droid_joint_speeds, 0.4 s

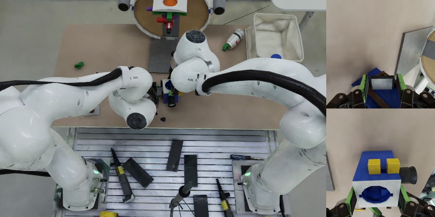R joints 50 -2 -3 -131 15 137 122, 357 7 97, -3 21 -98, -99 -10 1, 72. L joints -44 -13 -3 -156 96 155 134, 347 74 60, 71 -14 -69, 71 8 70, 52. Camera -245 18 1165, 42 2 -91, 2 -100 -1

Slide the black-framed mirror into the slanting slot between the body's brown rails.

[0.00, 0.00, 0.00, 0.00, 0.00, 0.00, 0.00, 0.63, 0.04, -0.17, 0.08, -0.14, -0.57, -0.07, 0.20, 0.92]
